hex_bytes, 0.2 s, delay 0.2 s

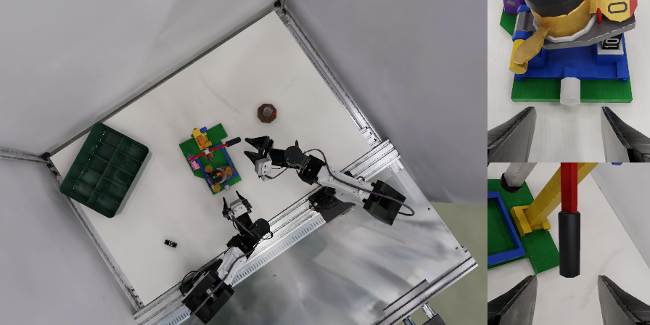R 14 1239 150, -96 19 19, 5 -57 82, 49. L -46 1352 -25, -45 25 86, 88 -3 47, 49. Camera 1425, 0 100 8, 100 0 0

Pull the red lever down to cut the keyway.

7C881C8BC8038027EB6C78008008008008008006EE
